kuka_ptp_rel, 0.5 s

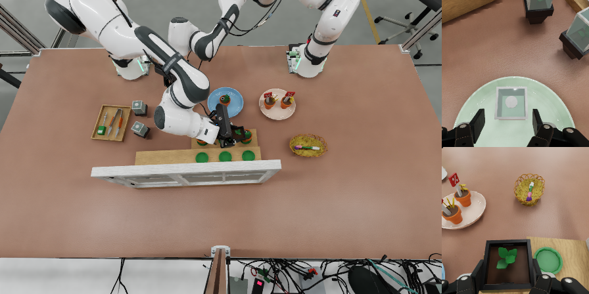R joints 25 37 21 -93 49 143 -95, 501 78 188, -13 71 -69, 99 16 -2, 61. L joints 55 -76 -114 -83 -57 138 -27, 234 -232 83, 44 -24 -87, -49 -87 -1, 64. Camera 823 26 935, -33 -2 -94, 0 100 -2

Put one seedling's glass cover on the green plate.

R: PTP_REL {A1 4.16, A2 9.34, A3 -2.76, A4 11.84, A5 -2.74, A6 2.04, A7 6.65}
R: GRIP(45.7)
L: PTP_REL {A1 -0.16, A2 -0.02, A3 0.16, A4 -0.21, A5 -0.12, A6 -0.21, A7 0.09}
